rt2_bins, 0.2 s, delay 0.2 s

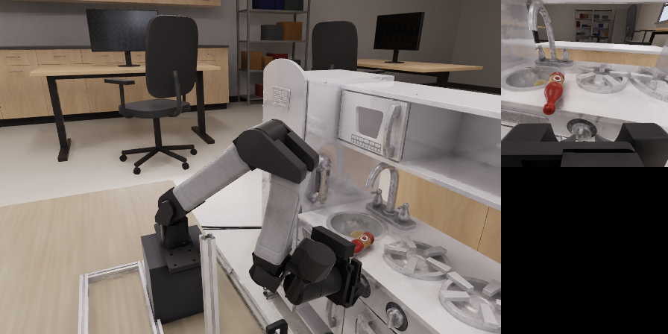R 347 -220 218, 97 16 -17, 17 -99 4, 31. Camera -117 -695 734, 38 86 -35, 92 -40 0

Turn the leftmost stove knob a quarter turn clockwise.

0 128 128 128 129 128 128 148
